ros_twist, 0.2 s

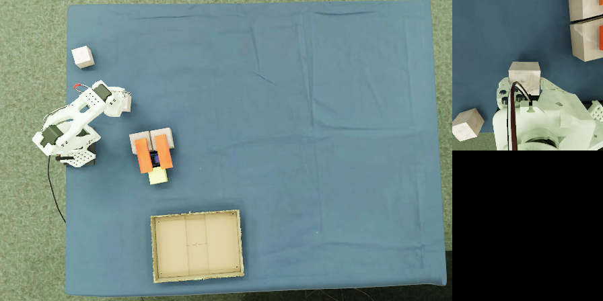R 101 105 54, 0 0 -100, -7 -100 0, 40. Camera 343 -103 1113, 3 8 -100, 100 -2 2

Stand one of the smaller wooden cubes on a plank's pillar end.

twist: {linear: {x: 0.002, y: 0.002, z: 0.003}, angular: {x: 0.02, y: -0.02, z: -0.01}}
gripper: {position: 0.000}
